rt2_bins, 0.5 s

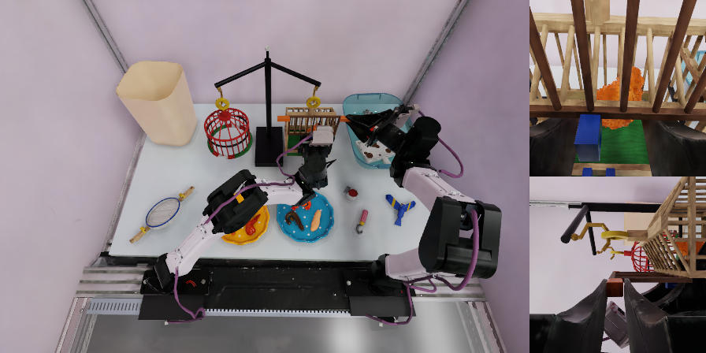R 402 -218 292, 78 63 2, 3 0 -100, 14. L 441 -125 183, 99 -1 16, -1 -100 1, 51. Camera -123 9 849, 51 3 -86, 1 -100 -3

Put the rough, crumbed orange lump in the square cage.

0 128 128 128 128 128 128 255 129 128 127 128 127 128 224
